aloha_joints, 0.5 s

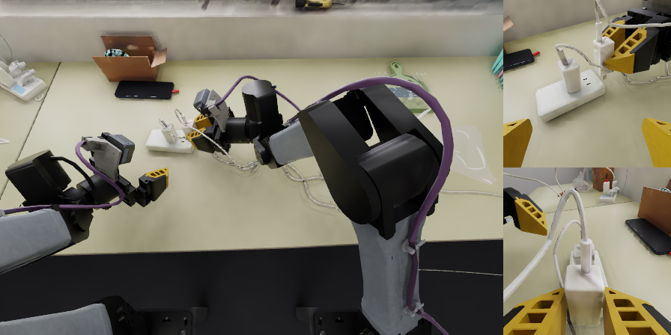R joints 27 129 65 41 -52 -14, 397 136 64, 15 96 -23, 98 -17 -7, 25. L joints 28 87 21 26 55 34, 318 225 70, 77 -52 -37, -56 -83 1, 93. Camera 56 4 552, 45 0 -89, 0 -100 0
[0.484, 1.518, 0.361, 0.449, 0.962, 0.602, 1.00, 0.467, 2.246, 1.138, 0.721, -0.913, -0.242, 0.27]

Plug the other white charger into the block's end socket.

[0.484, 1.518, 0.361, 0.449, 0.962, 0.602, 1.00, 0.479, 2.248, 1.167, 0.773, -0.925, -0.245, 0.00]
